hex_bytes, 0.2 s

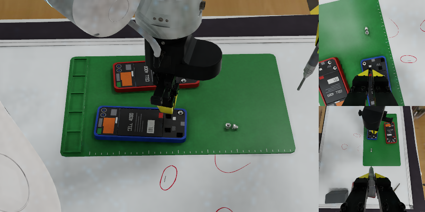R 250 646 728, -22 98 -2, -2 2 100, 14. L 20 790 739, 0 100 0, -25 0 -97, 8. Camera 846, 0 73 68, 100 0 0

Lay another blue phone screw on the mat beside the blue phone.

800800800800800800FFF8957FA7FF8018017F6F9E
